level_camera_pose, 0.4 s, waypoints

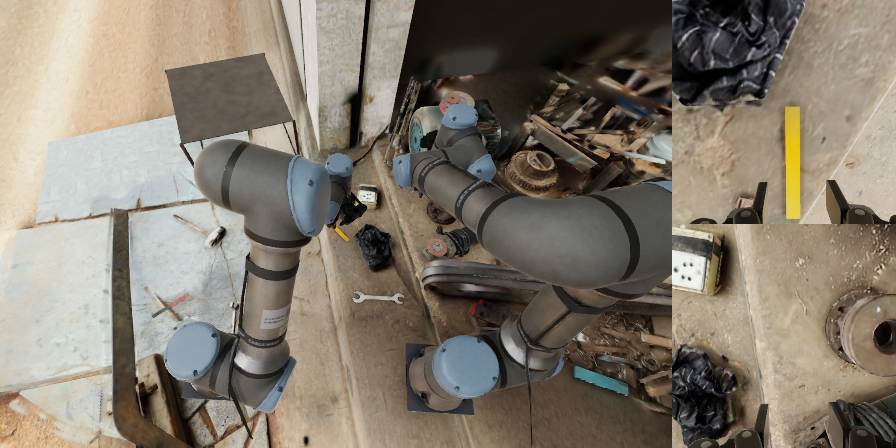R 300 883 624, 0 100 0, 100 0 7, 45. L 23 1056 619, 1 100 -1, -74 0 -67, 43. Camera 1073, 1 87 50, 100 -2 0
R575721406500600500600500507045 L506764405501600499426500433043

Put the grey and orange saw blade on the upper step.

R575721406500600500600500507044 L468773415501600500447500415044
